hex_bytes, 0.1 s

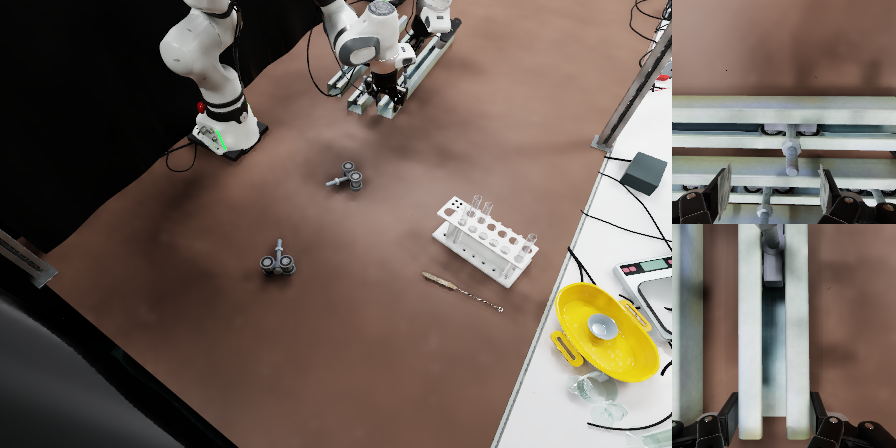R 112 842 1073, 9 99 14, 85 0 -53, 57. L 189 756 1198, -26 95 17, -53 1 -85, 69. Camera 870, -5 81 58, 100 7 0

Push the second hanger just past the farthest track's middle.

800800800800800800A0D8417EF8CB800800800230
